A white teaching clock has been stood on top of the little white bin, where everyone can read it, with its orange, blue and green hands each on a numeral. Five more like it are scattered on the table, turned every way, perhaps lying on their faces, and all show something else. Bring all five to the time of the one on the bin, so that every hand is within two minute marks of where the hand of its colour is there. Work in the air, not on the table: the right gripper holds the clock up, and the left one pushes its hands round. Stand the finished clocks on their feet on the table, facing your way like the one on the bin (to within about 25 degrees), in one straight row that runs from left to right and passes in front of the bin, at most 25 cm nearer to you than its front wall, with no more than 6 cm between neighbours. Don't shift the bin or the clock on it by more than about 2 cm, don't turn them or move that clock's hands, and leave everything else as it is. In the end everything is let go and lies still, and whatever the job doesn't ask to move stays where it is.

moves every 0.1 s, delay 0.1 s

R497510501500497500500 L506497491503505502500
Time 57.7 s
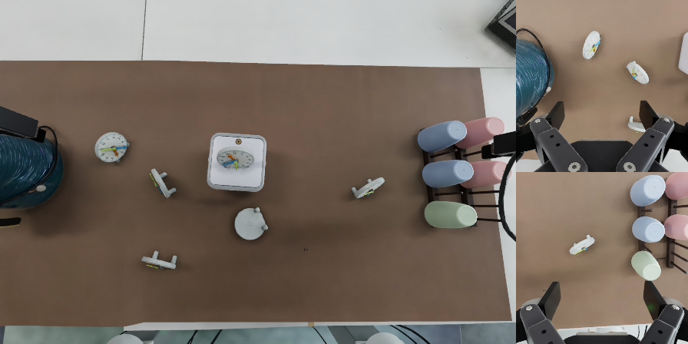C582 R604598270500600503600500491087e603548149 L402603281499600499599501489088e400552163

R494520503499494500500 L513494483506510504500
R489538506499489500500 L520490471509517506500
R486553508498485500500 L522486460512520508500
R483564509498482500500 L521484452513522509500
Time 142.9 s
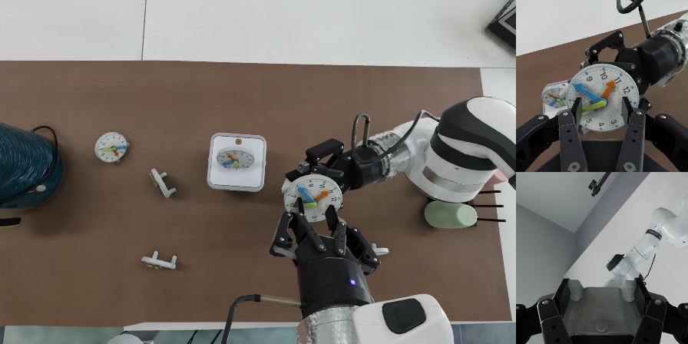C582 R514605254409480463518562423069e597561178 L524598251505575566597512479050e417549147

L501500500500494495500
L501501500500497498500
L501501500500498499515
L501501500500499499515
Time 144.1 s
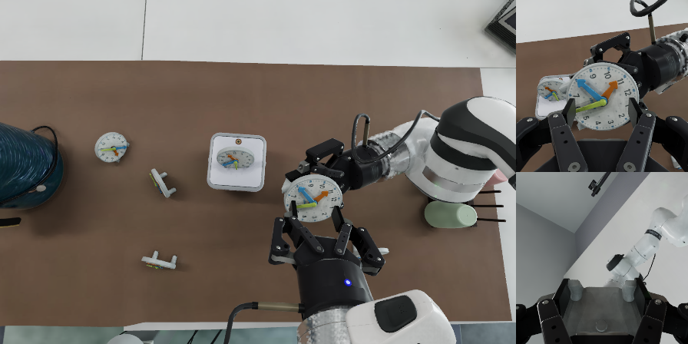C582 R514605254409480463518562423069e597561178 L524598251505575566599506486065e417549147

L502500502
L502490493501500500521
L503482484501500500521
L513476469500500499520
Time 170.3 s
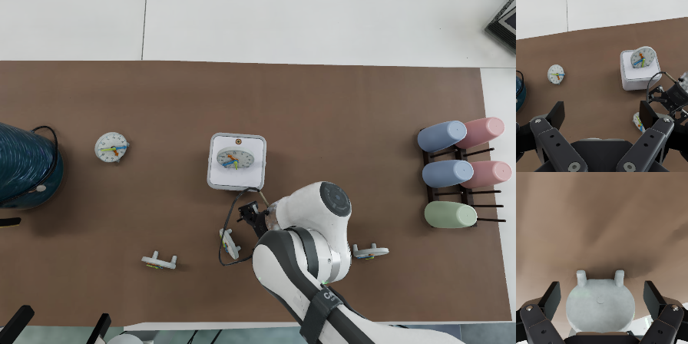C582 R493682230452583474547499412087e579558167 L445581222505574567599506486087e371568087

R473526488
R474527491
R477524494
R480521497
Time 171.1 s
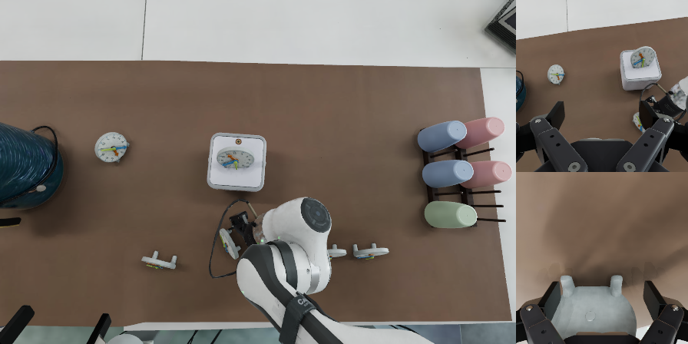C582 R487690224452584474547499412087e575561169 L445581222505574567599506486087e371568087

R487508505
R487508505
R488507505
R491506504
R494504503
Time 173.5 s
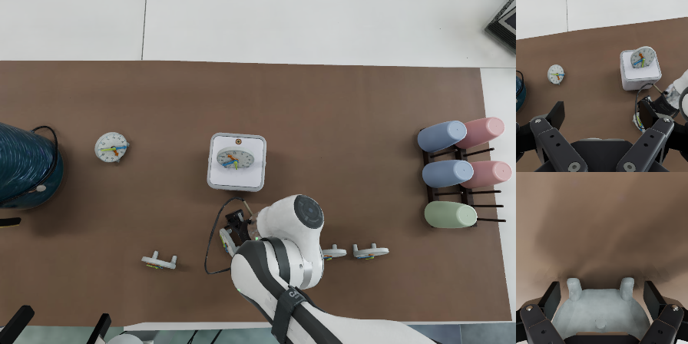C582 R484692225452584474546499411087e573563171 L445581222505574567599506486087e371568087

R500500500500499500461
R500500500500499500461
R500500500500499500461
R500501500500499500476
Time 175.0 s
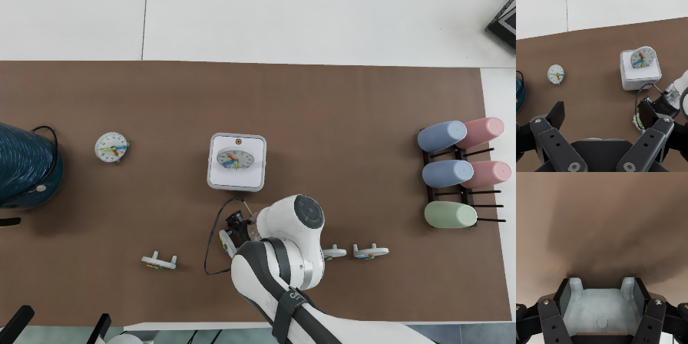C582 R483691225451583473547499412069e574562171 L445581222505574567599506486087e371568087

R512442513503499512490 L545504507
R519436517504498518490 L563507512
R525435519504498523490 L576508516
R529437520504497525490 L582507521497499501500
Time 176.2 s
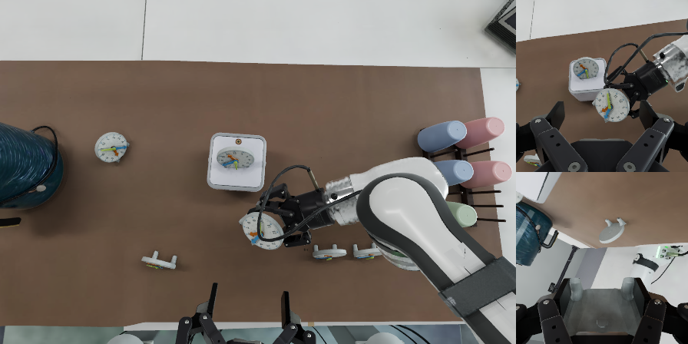C582 R501639240413542474543540419069e594552159 L502587226506572569599506485087e400550112

R522439531505499527490 L577504526496498500500
R522440532505498526490 L572504525495498499500
R520445532505498525490 L561504524495498499500
R518451533505498523490 L551503523495499498500
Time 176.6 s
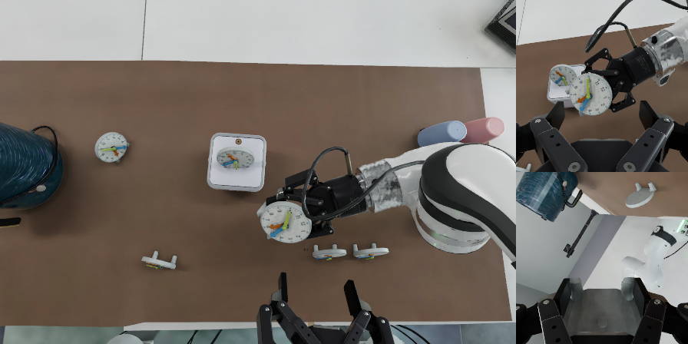C582 R509619246406519473533554423069e597552160 L523588229505571570599508485087e411548129

R514462531504499520490 L534503520495499498500
R511471530503499517490 L520502516495499499500
R506484524501499512490 L509500512496498499500
R502493519500500508490 L504499509497498500500
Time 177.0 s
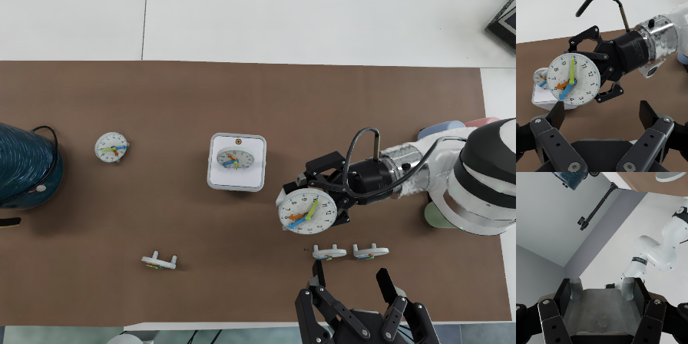C582 R513607250404504471525562426069e598553163 L532589232506573569599506485087e417549141

R500499516500500505490 L502499508497498500500
R499500514500501503490 L502500507497499500500
R499500513 L504502507
R499500513 L504503507
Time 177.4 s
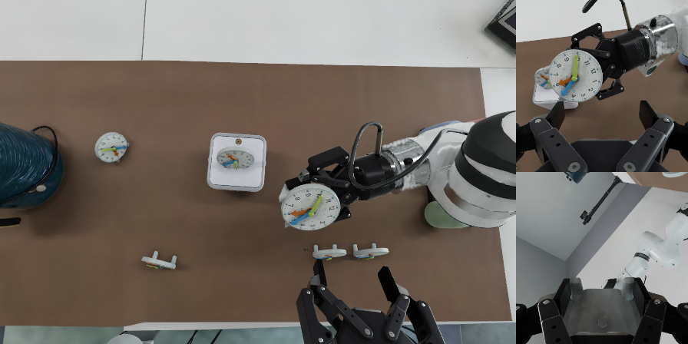C582 R514605252405500470523563426069e598554166 L533588232505573568599506486087e418549143

R500501512 L503503505
R500503509 L501502503
R501502505
L498498499
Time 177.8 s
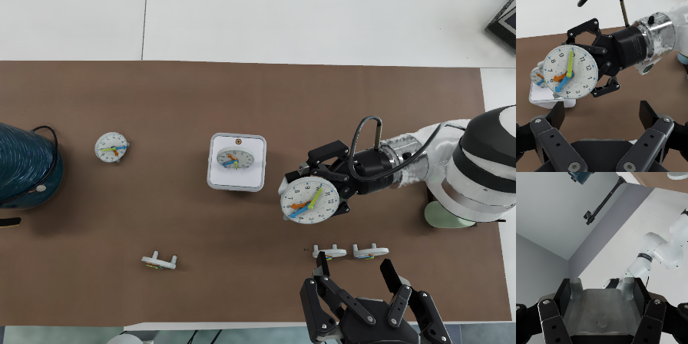C582 R514605255404499471521564426069e598555168 L534589234505575566599505486087e419550146

L497497498
R500498498 L497498499
R500498498 L496498499
R500499498 L496498500
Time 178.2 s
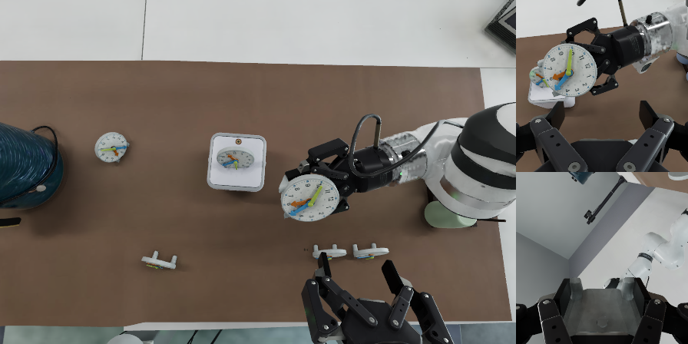C582 R514606256404498471521564426069e598555169 L534589234506575566599505486087e419550146

R500499498 L496498500
R500499498 L497498499
R500499498 L497498499
R500499498 L497498499
R500499498 L497499499
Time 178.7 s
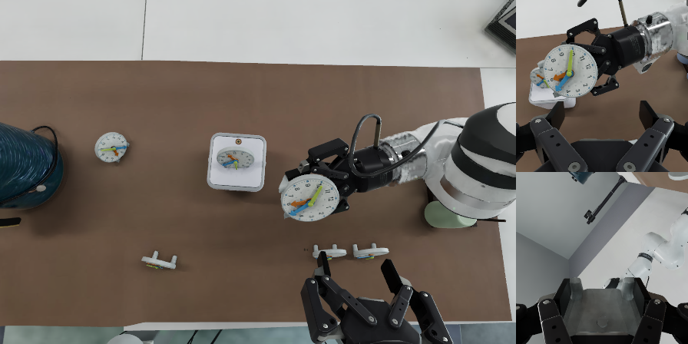C582 R514606256404498471521564426069e598555169 L534589234506575566599505486087e419550146

R500499498 L497500499
R500499498 L498501499
R500499498 L498502499
R500499498 L498503499
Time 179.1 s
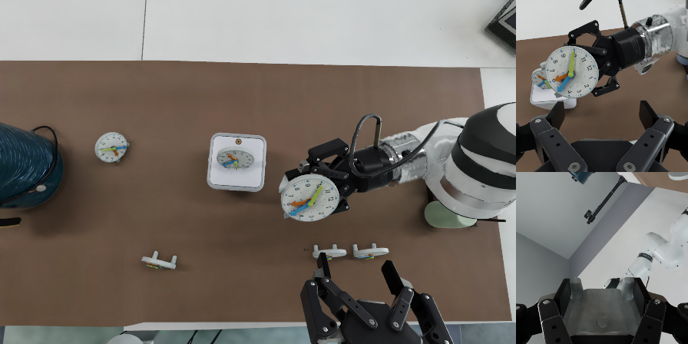C582 R514605256404498471521564426069e598555169 L534588234506575566599505486087e419550145

L499503499
L499502499
R500501498
R500502498
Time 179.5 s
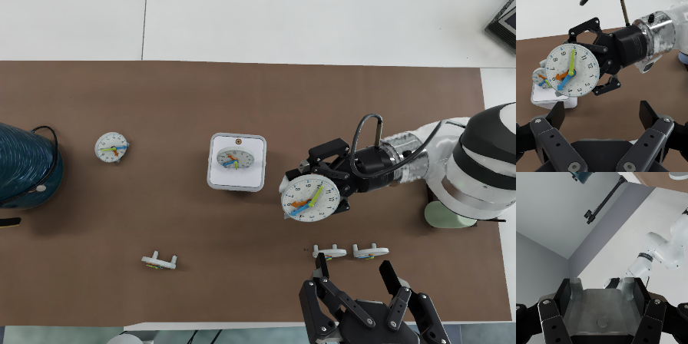C582 R514605256404498471521564426069e598555169 L533589234505575566599506486087e419550145

R500502498
hold
hold
hold
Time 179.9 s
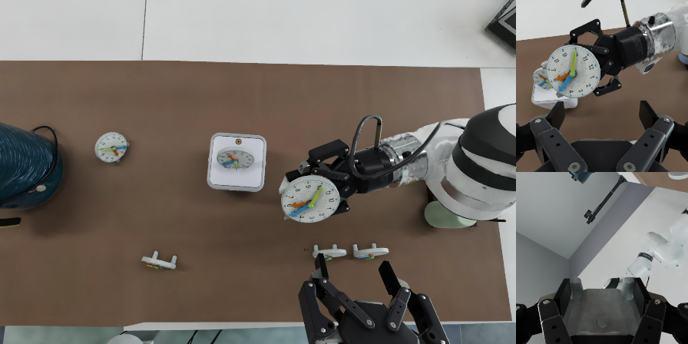C582 R514605255404498471521564426069e598555168 L533589234505574567599506486087e419550145

hold
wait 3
L498502503501516515500
L496503506503532530500
L494504509504545541500
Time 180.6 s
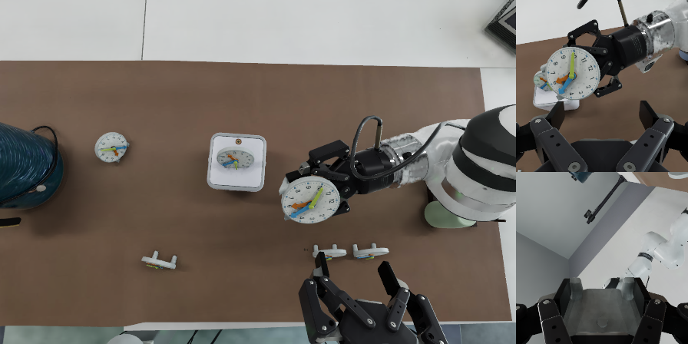C582 R514605255404498471521564426069e598555168 L533589234505574567597513478087e418550145

L492503510504550546500
L491503510504552548500
L491503509504553549500
L492504507504554549500
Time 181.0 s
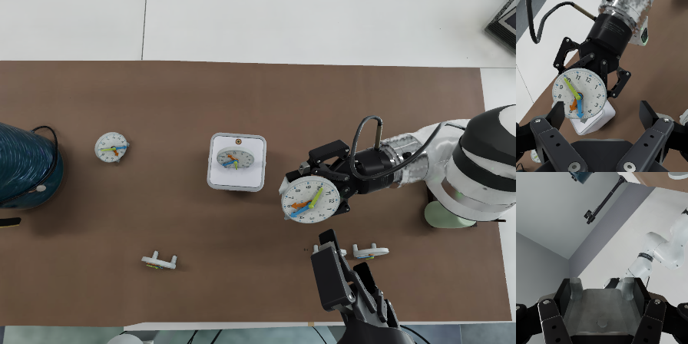C582 R514605255404498471521564426069e598555168 L531590238505574568558553438087e418550145

L492504507503554550500
L491505506503554550500
L492504506503552549500
L495503503502538535500
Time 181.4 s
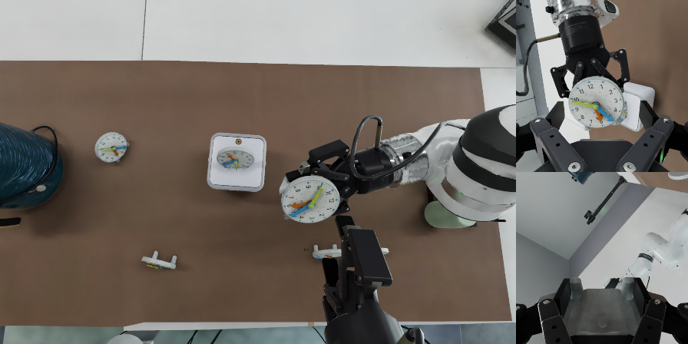C582 R514605255404498471521564426069e598555168 L529591241505573568485568428087e417549144

L495503503501538535500
L495504504501543539500
L494505506502549545500
L494505507502552548500
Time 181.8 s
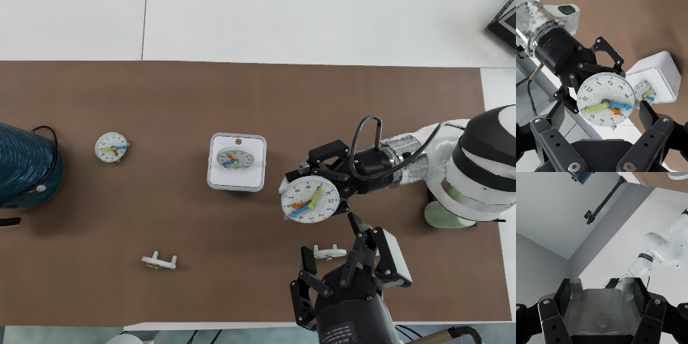C582 R514605255404498471521564426069e598555168 L527592243505573568432552449087e417549144

L494506507502553549500
L494506506502554549500
L495506506502554549500
L495507506502554550500
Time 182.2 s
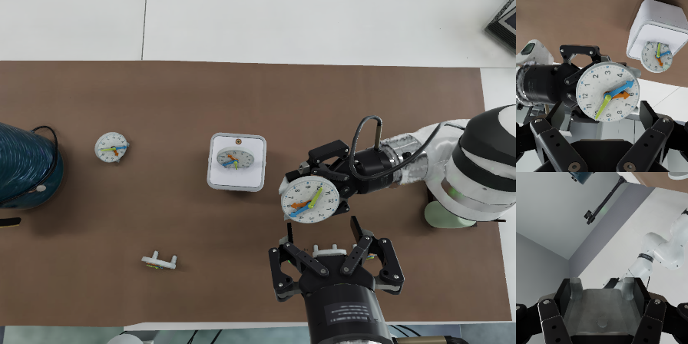C582 R514605255404498471521564426069e598555168 L525593247505573568400508499087e416549144

L496509507502547543500
L498512508502539536500
L500514509501525522500
L502515510500513512500
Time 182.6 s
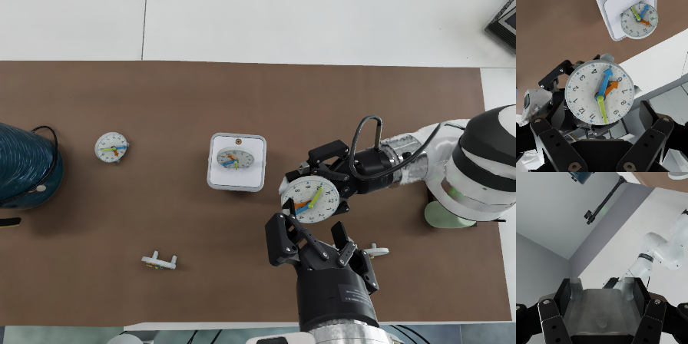C582 R514605255404498471521564426069e598555168 L523595250505573568414469540087e416549144

L504512507500506505500
L506508505500504503500
L508505504500503502500
L508503503500502502500
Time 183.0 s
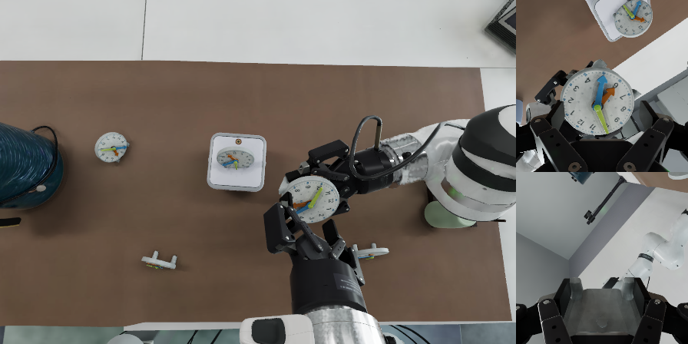C582 R514605255404498471521564426069e598555168 L522598251505574567421462548087e416549145

L508503504
L508503504
L508503503
L508503503
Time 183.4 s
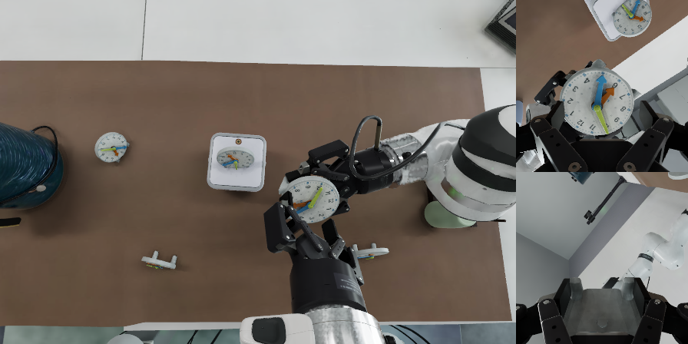C582 R514605255404498471521564426069e598555168 L521598251505574568422461548087e416549145

L508502502
L507500501
L505498501
L502498500
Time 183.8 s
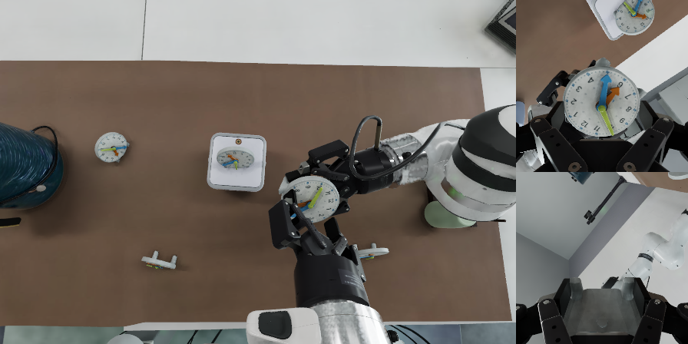C582 R514605255404498471521564426069e598555168 L523599252505574567423460549087e416549147

hold
L498499499
L498500499
hold
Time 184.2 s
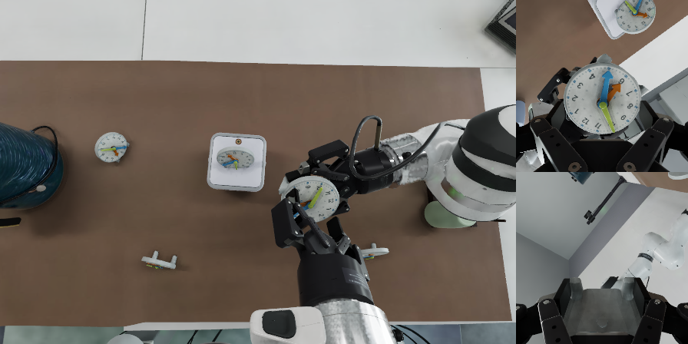C582 R514605255404498471521564426069e598555168 L524599252505574567423461549087e417550148

hold
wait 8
L499500498501500500461
L498501497501500500461
L498501497500486486461
